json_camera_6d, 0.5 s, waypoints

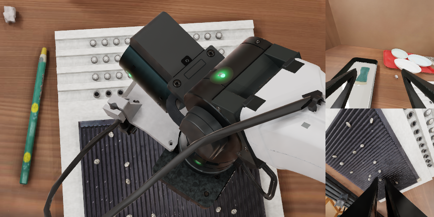R 35 63 701, -9 30 95, 54 -79 30, 15. L -294 -56 582, -4 -91 40, 100 -5 -2, 95. Camera 730, 7 -32 -94
{"right": {"position": [0.035, 0.063, 0.701], "rotation": [-0.837, -0.540, 0.090, 0.540, -0.786, 0.302], "gripper": 0.015}, "left": {"position": [-0.294, -0.056, 0.582], "rotation": [-0.044, -0.401, -0.915, 0.998, -0.054, -0.024], "gripper": 0.095}}

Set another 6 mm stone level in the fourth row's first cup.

{"right": {"position": [0.041, 0.075, 0.711], "rotation": [-0.839, -0.530, 0.120, 0.539, -0.782, 0.312], "gripper": 0.015}, "left": {"position": [-0.294, -0.056, 0.582], "rotation": [-0.044, -0.400, -0.915, 0.998, -0.054, -0.024], "gripper": 0.095}}
